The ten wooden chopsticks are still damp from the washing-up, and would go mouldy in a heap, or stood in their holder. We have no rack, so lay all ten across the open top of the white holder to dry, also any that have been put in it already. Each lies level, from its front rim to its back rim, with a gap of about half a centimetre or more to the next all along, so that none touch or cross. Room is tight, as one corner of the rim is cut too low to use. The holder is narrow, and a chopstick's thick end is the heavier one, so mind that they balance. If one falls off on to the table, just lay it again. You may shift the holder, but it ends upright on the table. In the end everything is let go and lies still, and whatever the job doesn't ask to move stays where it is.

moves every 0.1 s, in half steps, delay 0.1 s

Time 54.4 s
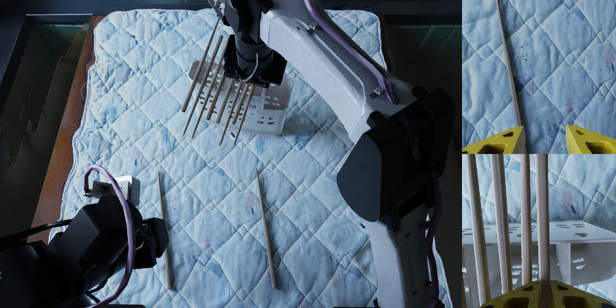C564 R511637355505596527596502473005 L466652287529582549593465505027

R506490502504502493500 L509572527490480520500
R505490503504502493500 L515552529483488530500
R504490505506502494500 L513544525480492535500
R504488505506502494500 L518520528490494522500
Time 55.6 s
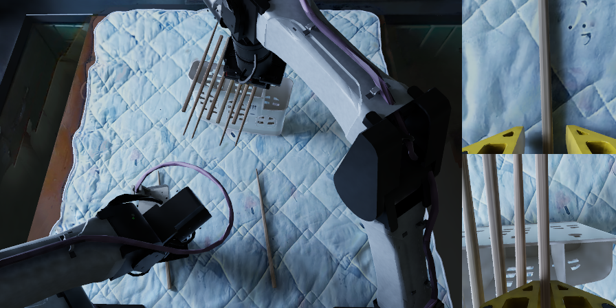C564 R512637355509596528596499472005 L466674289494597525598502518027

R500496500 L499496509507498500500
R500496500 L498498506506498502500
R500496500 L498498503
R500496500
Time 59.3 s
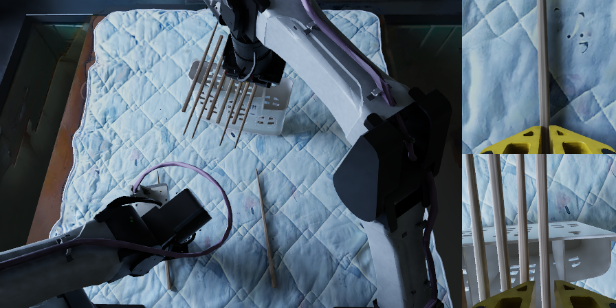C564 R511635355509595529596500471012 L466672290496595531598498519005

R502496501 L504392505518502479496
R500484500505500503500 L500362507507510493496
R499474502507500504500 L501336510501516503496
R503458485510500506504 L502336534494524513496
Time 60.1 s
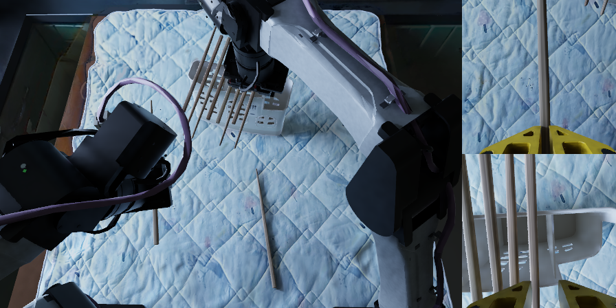C564 R512633347508596528596500473018 L469629304508591541599488508005

R510456354521480518505 L534478657494550513496
R510480354520476520507 L541480669500548507496
R509496356519474522500 L543486677503546507496
R507516360519472522500 L541502673502540504496
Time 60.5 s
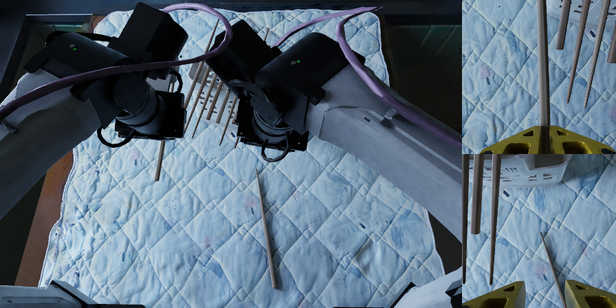C564 R515629319499594534599506486027 L473628329506594533600497491005

R503528362518470524500 L536510670502536504496
R500568393518472524500 L528516642499526502496
R498600425518476524500 L522522614497518501496
R494626468516484520500 L515522576494512501496
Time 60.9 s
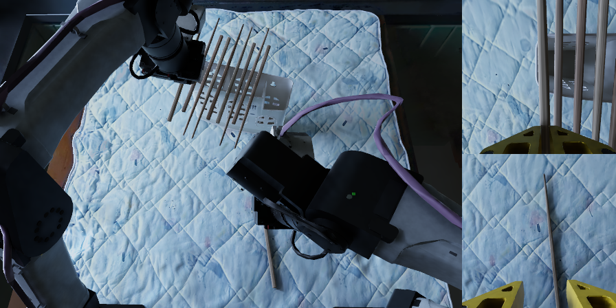C564 R518638294485592536599513506028 L478630355507594533597501477005

R484630495517486518500 L509520553493508500496
R472606513511492509500 L504518531494504498509
R466586519504494500500 L498520518494502498500
R466564523500496493500 L496520509494502498500
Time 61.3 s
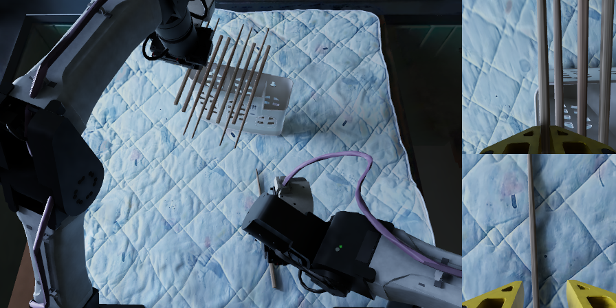C564 R520661289485593535599512511028 L480633363506595530597502474005

R478556516498496489500 L500518512
R485540512498496489500 L500518514
R487528513498496492500 L500516514
R484514514500496496500 L500514514
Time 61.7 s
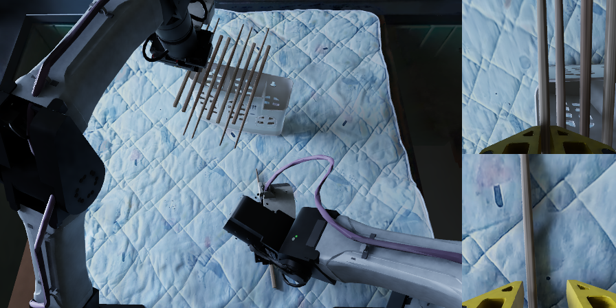C564 R519672290495595529599502511028 L480634362506596529597502474005

R485508512 L500514514
R489502510503496499500 L500514514
R493500507 L500514514
R496500507 L500512514
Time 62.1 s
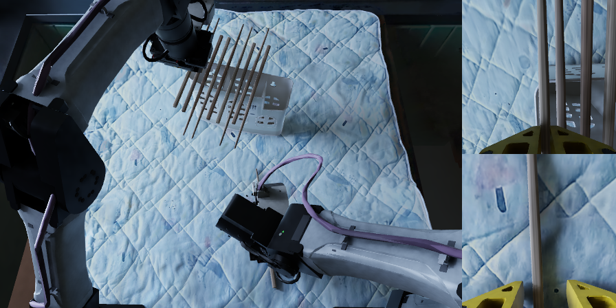C564 R517674291497596528599500511028 L480635363506596528596502474005

R500500504 L501504513
R500500504 L503494509
R500500504 L505490508
R500500504 L503492507
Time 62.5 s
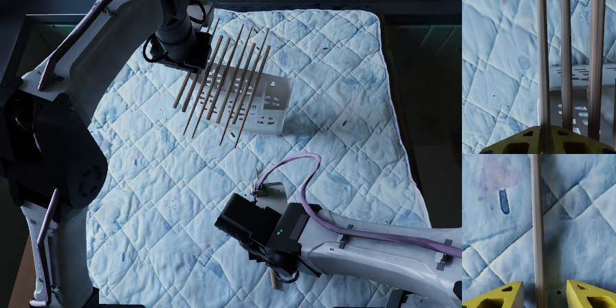C564 R517674291497596528599500512028 L479637364507596527596501473005

L501494503
L500496500
R504502500
R506502499
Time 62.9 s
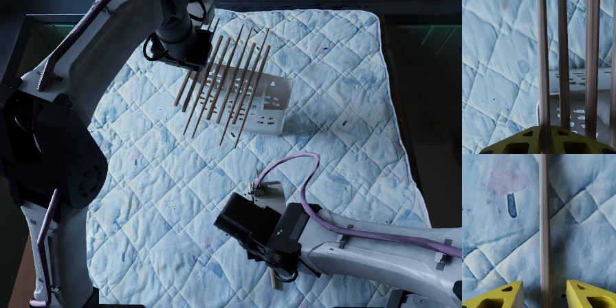C564 R516674291496596529599500513028 L480636364507596528596500473005

R506502499
R506502499
hold
hold
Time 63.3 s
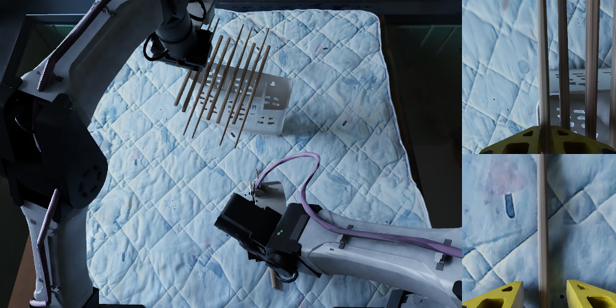C564 R517674291496595529599500513028 L480636364507596528596500473005

R503500499500502500472 L498498499500500500514
R503500499500502500472 L498498499500500500506
R504502498498500499489
R502500497
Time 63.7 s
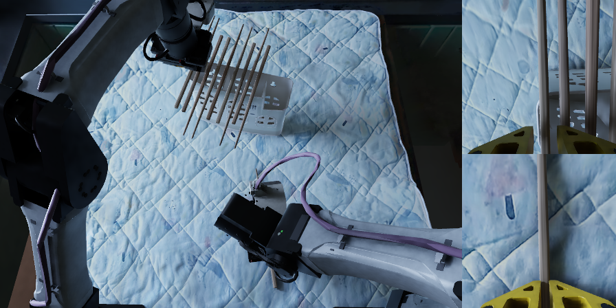C564 R517674292496595530599500513005 L480636364507596528596500473014

R502500497
R502500497
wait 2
L498496499
R502486497501500506496 L498492499
R501470498505500510496 L498488499
R498434499509502515496 L501478498504500498500
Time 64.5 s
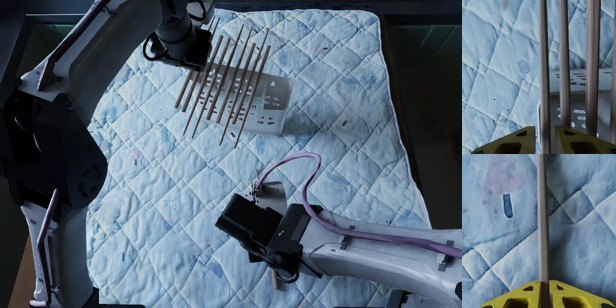C564 R517674291496595530599500513005 L480636364507596528596500473012

R491402503510502518496 L500470500507500497500
R489368510507508514496 L496452495509500497500
R486342515505516508496 L490432489513500494500
R489330528501522503496 L461418461516496494519
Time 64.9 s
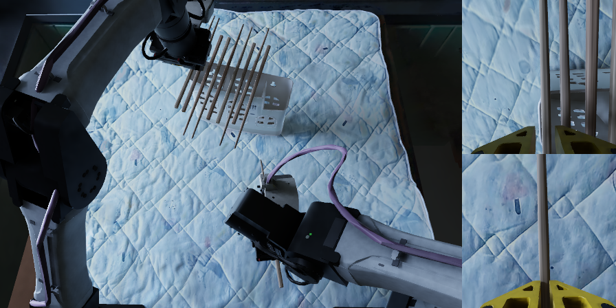C564 R517659291489594534599507512005 L479634364508595529596500474012

R503334535496528495496 L434414432515492495519
R517368570495532492496 L407430405510488495534
R522402602495536490496 L399444402510484495524
R518446631496534488496 L396466400509480497536
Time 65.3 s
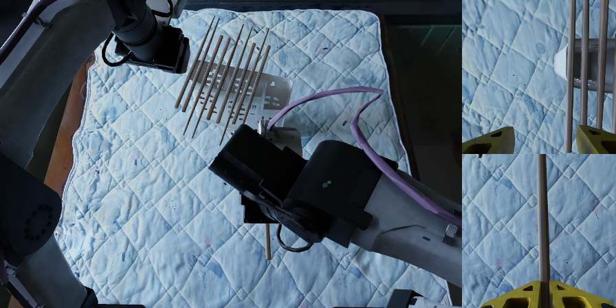C564 R514633300490593536599511499005 L468622353508593535598499479046

R507466645497530491496 L398478399509480497524
R498482655499524494496 L403486402508480495531
R493490662499520497496 L404486405508482495520
R491500656501516498496 L419490419507486497511
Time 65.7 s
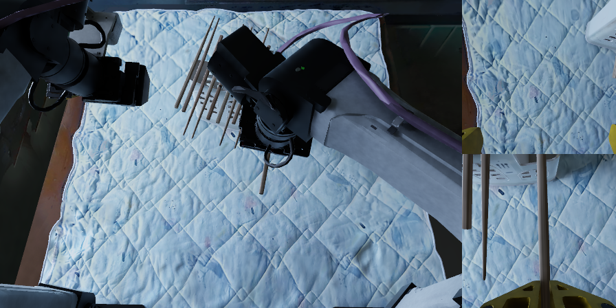C564 R516629324503594533598505479005 L449618334505592540600498492088

R489508647501512498496 L430496427504492498500
R489514617498504499496 L453502444
R492516594 L465508454497502498500
R496514566496496500496 L487510472494504498500
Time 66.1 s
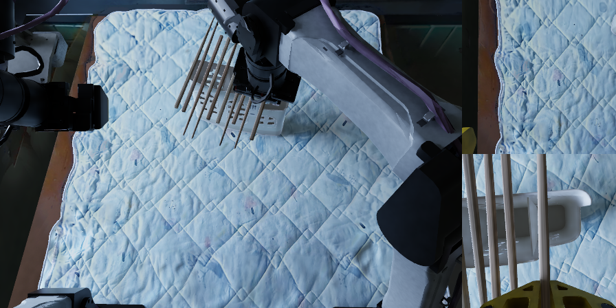C564 R515632346508595532596502471005 L436615324501589545600498501093

R494512551 L499512483494504498500
R493512533497496501509 L507510493494506498500
R494514520497498501500 L506510494497504498500
R494512513 L506508494
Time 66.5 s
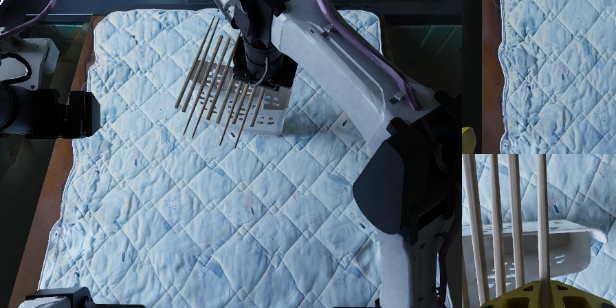C564 R515634352509595529596500472005 L434615321502590544600498500093

R493508515499498502500 L506508494
R492506516 L505504496
R492506516 L504504498
R492504516
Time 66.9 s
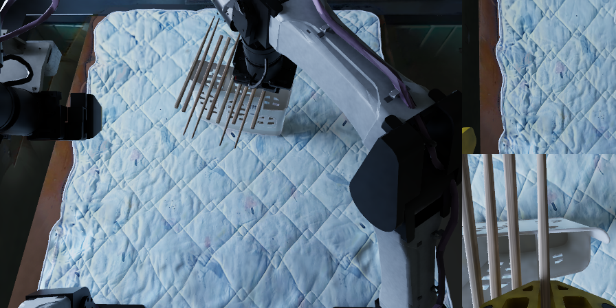C564 R516636352510596527596498472005 L434616321503590543600497499093

R492500516
R492500516
R492500516
R493500515
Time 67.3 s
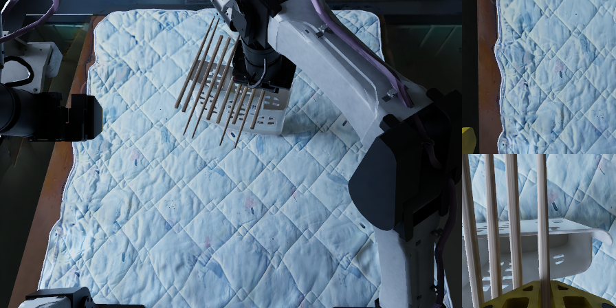C564 R515636353510596527596498473005 L435616321503590543600497499093

R495500511
R497498508
R497498505
R498498503
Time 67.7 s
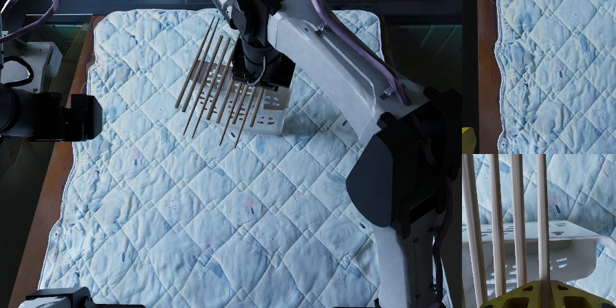C564 R515636354509596527596499473005 L435616321503590543600497499093

R498498503
hold
hold
hold
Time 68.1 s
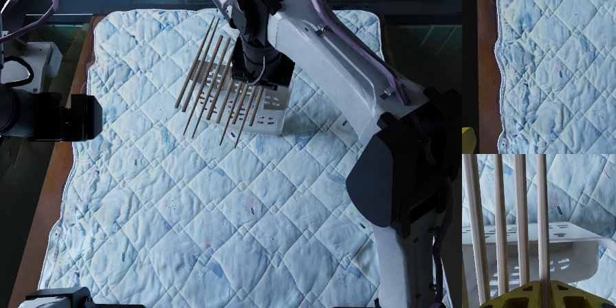C564 R515636354508596528596500473005 L435616321503590543600497499093

R500500500500502500514
R500500500500502500506
hold
hold
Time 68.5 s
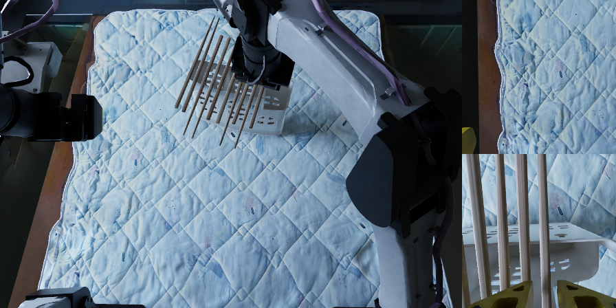C564 R514636354508595529596500473014 L435616321503590543600497499093

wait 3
R501500498
R501498498
R501494498
R502490497502500501500
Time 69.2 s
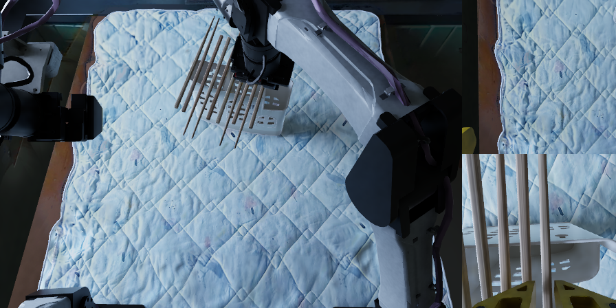C564 R514636355508595529596500472012 L435616321503590543600497499093

R502482497503500502500
R502476497505500503500
R500456496511500505507
R500436496515500507507
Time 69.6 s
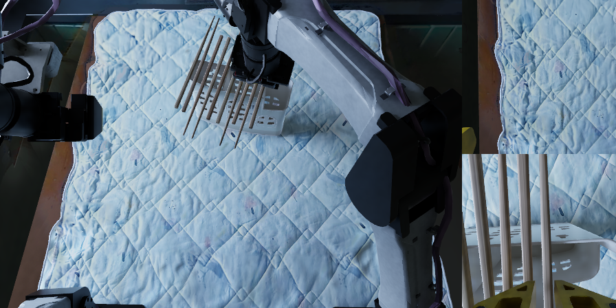C564 R514636355508595529596500472013 L435616321503590543600497499093

R484400488524498511536
R469366478532498513532
R452348464538498515540
R435346449539496513535
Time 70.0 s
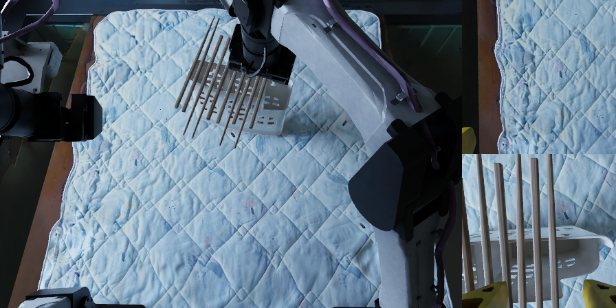C564 R512627355504593536596507472055 L435616321503590543600497499093

R439372447532498509534
R450398452527500506517
R472426463518504502506
R483448470513506499500
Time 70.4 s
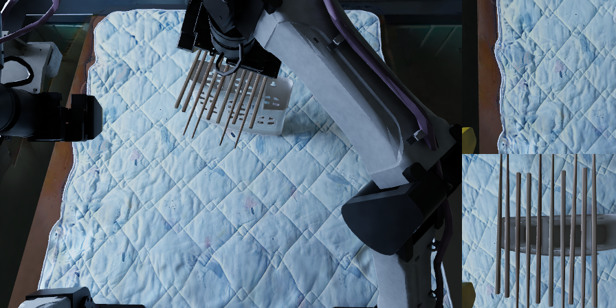C564 R499607348495586551596518478094 L435616321503590543600497499093

R496472483508506495500
R503498488501504491500
R507510493498502492500
R503506495500502493500
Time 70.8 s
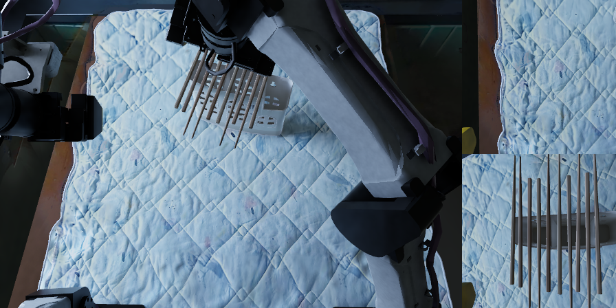C564 R498602345496584555595520477094 L435616321503590543600497499093

hold
hold
hold
hold
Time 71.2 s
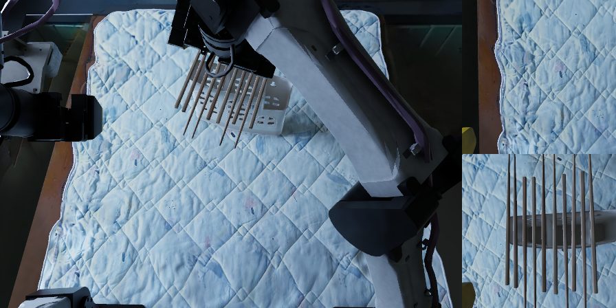C564 R498603345498584555595518476094 L435616321503590543600497499093

hold
hold
hold
hold
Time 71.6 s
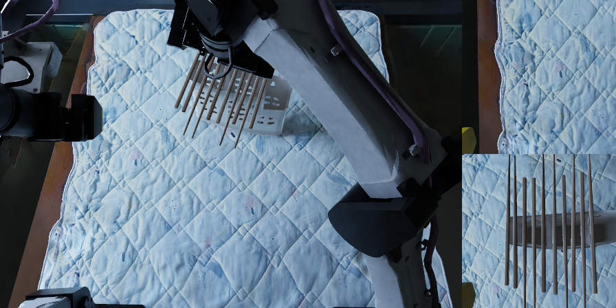C564 R498603345499583555596517476094 L435616321503590543600497499093

R496510488497498501490
R495518475494498501490
R492540450487500501471
R488538430487500506476
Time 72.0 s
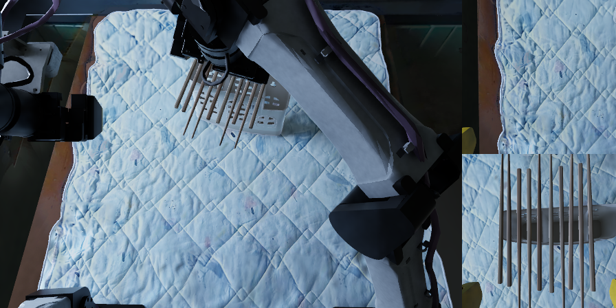C564 R498608343502586551596513476079 L435616321503590543600497499093

R485546419484500511460
R482560417479502515469
R485572438480502513474
R485578460484504511490
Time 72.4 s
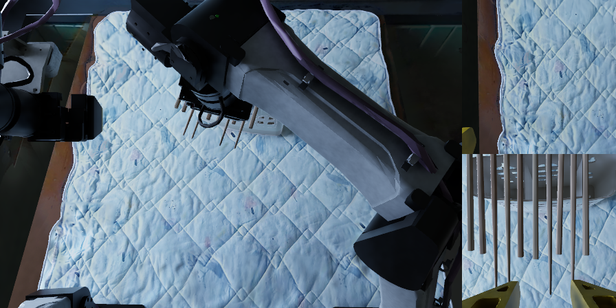C564 R497620331505591541597506475030 L435616321503590543600497499093

R485562479487502509495
R486544489491502506500
R487530494494500506500
R493536493492500502500
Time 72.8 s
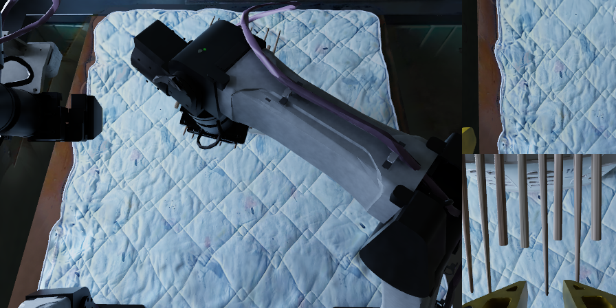C564 R496630328506593535596504473023 L435616321503590543600497499093

R497544491488500497500
R498544492487500494500
R498540492489500495500
R499532490491500496500
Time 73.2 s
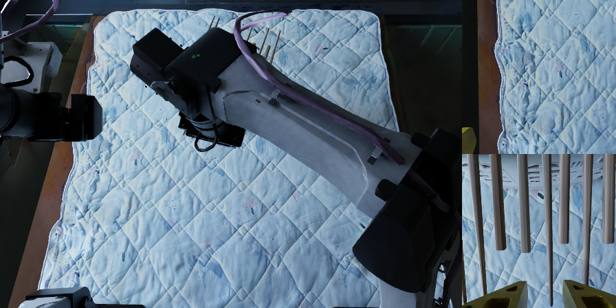C564 R495635328508594533596502473023 L435616321503590543600497499093

R500522488491500499500
R502520489491500499500
R502520489493500500500
R502518489493500500500
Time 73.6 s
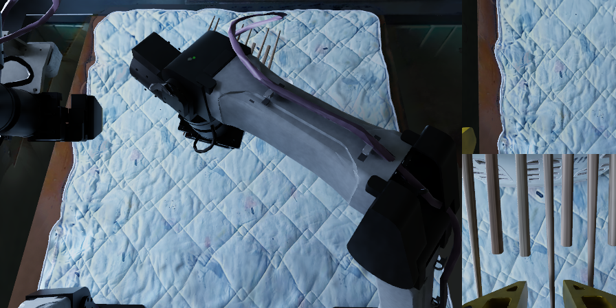C564 R495636328509594532596500473023 L435616321503590543600497499093

R502516489493500500500
R502514489493500500500
R502514489493500500500
R501512491493500500500
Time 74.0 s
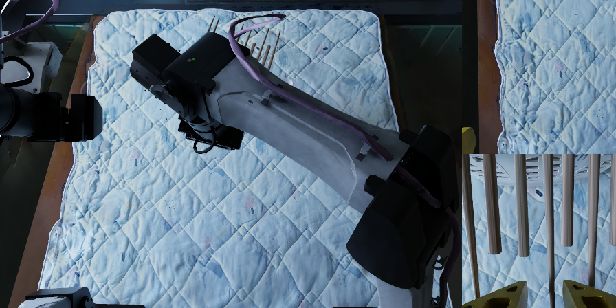C564 R495637327509595531596500473023 L435616321503590543600497499093

R502508494
R500504496
R501504498
hold
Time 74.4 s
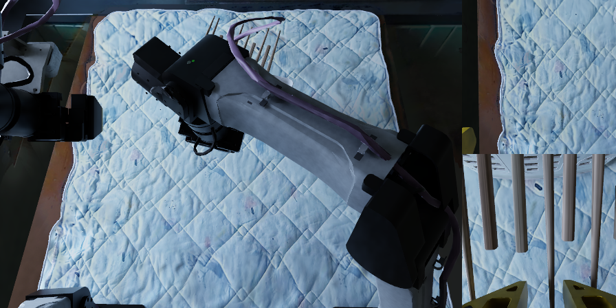C564 R495638326508595529596500473023 L435616321503590543600497499093

hold
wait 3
R503498499501500498491
R503498499501500498491
R503498499501500498494
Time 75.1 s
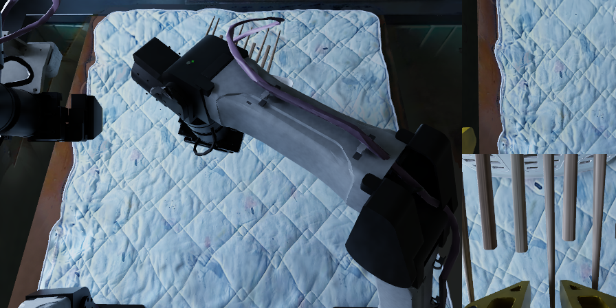C564 R495639326508596528596500473017 L435616321503590543600497499093

hold
hold
hold
R502498501501500498495
R502498501502500501495
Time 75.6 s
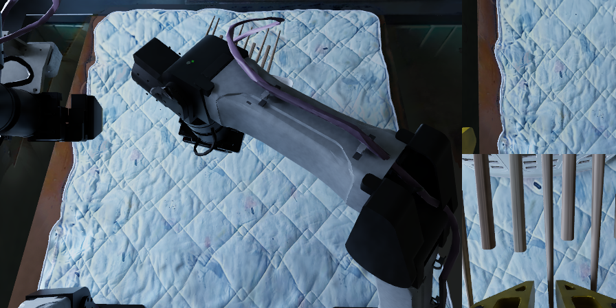C564 R495639326509596528596499473012 L435616321503590543600497499093

hold
hold
R498494503
R497492505
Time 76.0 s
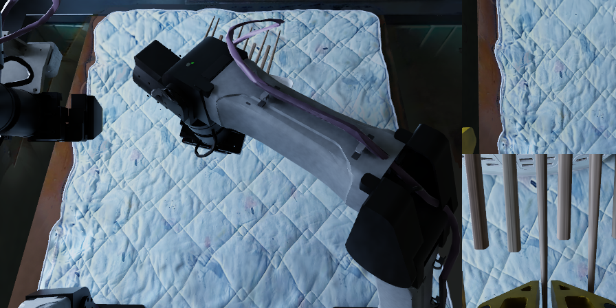C564 R495640326510596527596498473007 L435616321503590543600497499093

R497494505
R498494503
R499494502
R500494500
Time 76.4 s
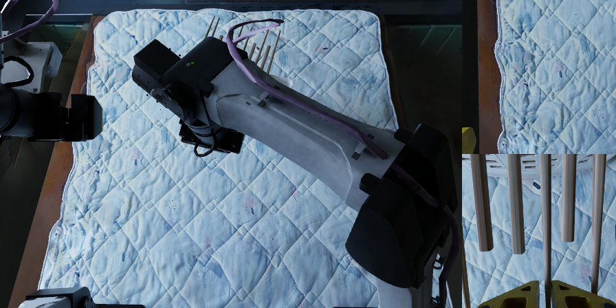C564 R495640326509596528596499473007 L435616321503590543600497499093

R500494500
R500494500
R500494500
R500494500500498500506
R500494500500498500506
R500494500
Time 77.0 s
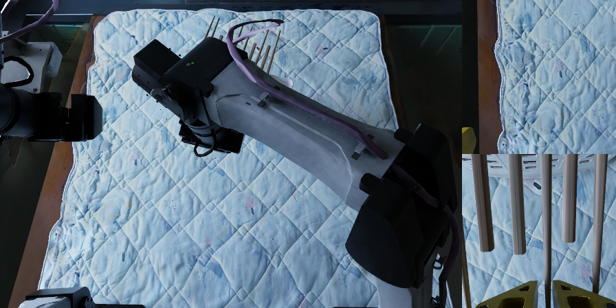C564 R495640326509595528596499473011 L435616321503590543600497499093

R501494498
R500494500
R500496500
R500496500500500500506
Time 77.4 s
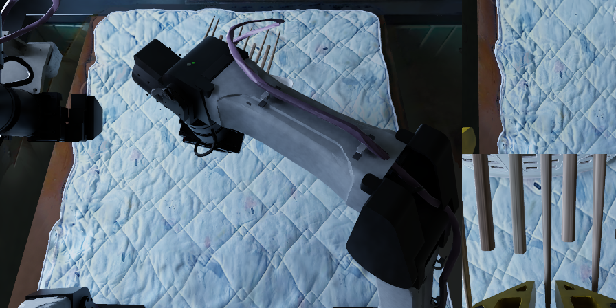C564 R495639326509595529596499473012 L435616321503590543600497499093

R500494500502500501506
R498486499
R499480502504500505500
R499470502507500507500
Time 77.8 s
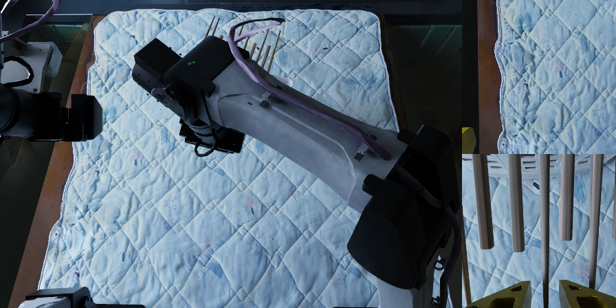C564 R495639326508595529596499473018 L435616321503590543600497499093

R498462503508500510500
R498444506511500512511
R497430512515500514511
R500398538525500513540
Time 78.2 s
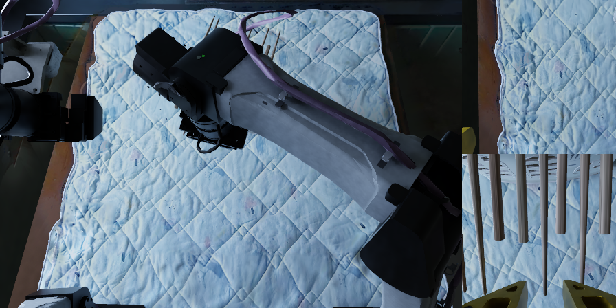C564 R495632326504594533596505474026 L435616321503590543600497499093

R506372561531500511540
R513372580534500505540
R524392589530502498530
R522448576516502489519
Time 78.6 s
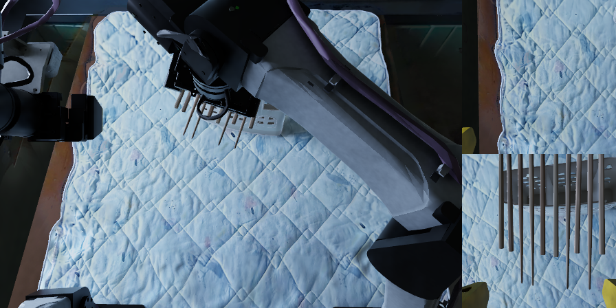C564 R495607334493586550595522477082 L435616321503590543600497499093

R513490565505500484506
R507526538495498482500
R501534520493498486500
R501534510493500488500
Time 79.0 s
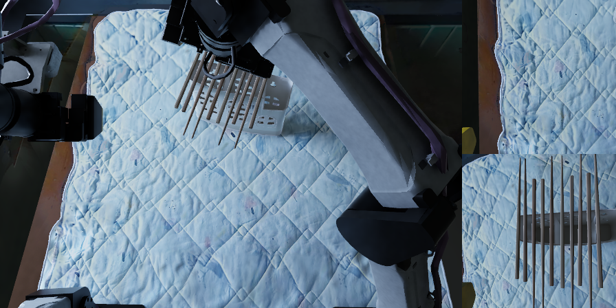C564 R497599343494582557595522478094 L435616321503590543600497499093

R498530511495500492500
R493528515496500495500
R493526515
R493526515
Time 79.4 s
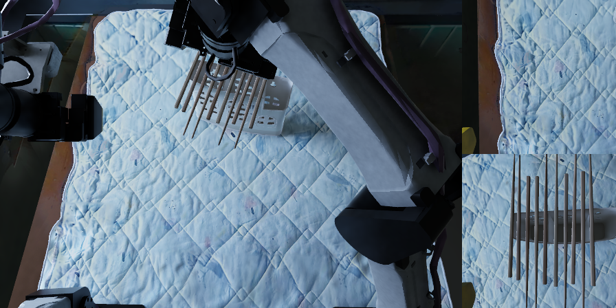C564 R498600343496583556596519478094 L435616321503590543600497499093

R494520513
R495508508
R497500505
R496496502
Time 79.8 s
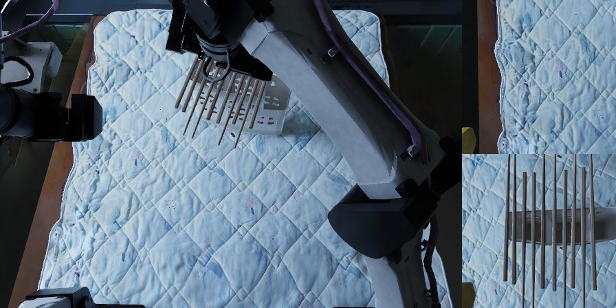C564 R497603344498584554596516477094 L435616321503590543600497499093

R498496503
hold
hold
hold
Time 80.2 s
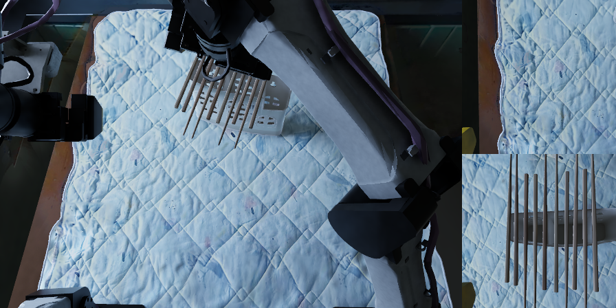C564 R497603344498584554596517477094 L435616321503590543600497499093

hold
hold
hold
hold
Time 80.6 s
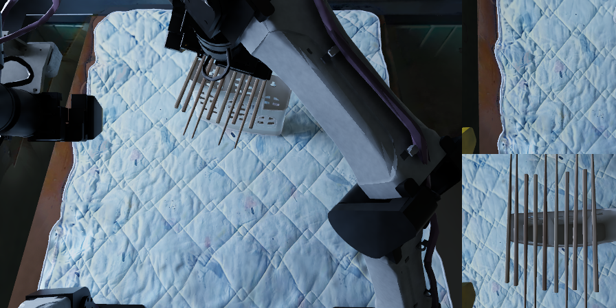C564 R497603344498584555596517477094 L435616321503590543600497499093

hold
hold
hold
hold
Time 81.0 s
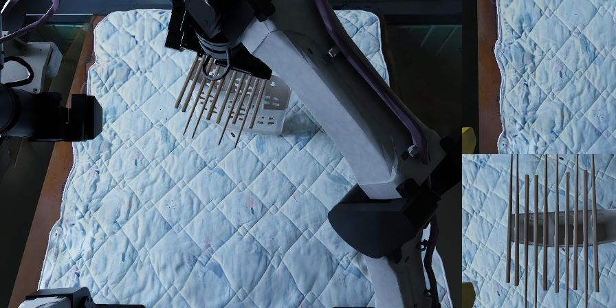C564 R497603344498584555596517477094 L435616321503590543600497499093

hold
hold
hold
hold
